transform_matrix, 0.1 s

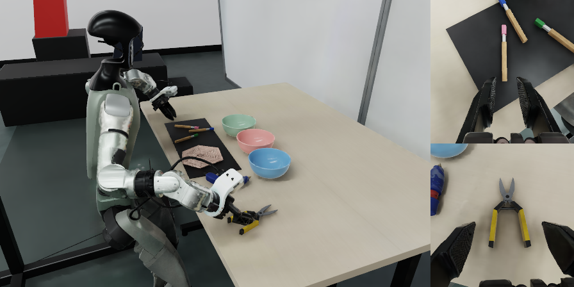R 263 -348 47, 75 25 -61, 31 -95 -2, 82. L 209 285 50, 56 -31 -77, -48 -88 1, 27. Camera 7 -1029 628, 24 85 -47, 96 -28 -1
right matrix: 0.587 0.306 0.749 0.263 0.170 -0.952 0.255 -0.348 0.791 -0.022 -0.611 0.047; gripper: 0.082
left matrix: 0.678 -0.480 0.556 0.209 -0.365 -0.877 -0.312 0.285 0.638 0.009 -0.770 0.050; gripper: 0.027

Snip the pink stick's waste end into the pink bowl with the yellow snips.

right matrix: 0.583 0.305 0.753 0.264 0.173 -0.952 0.252 -0.348 0.793 -0.017 -0.608 0.047
left matrix: 0.680 -0.479 0.555 0.209 -0.366 -0.878 -0.309 0.285 0.635 0.007 -0.772 0.050; gripper: 0.026
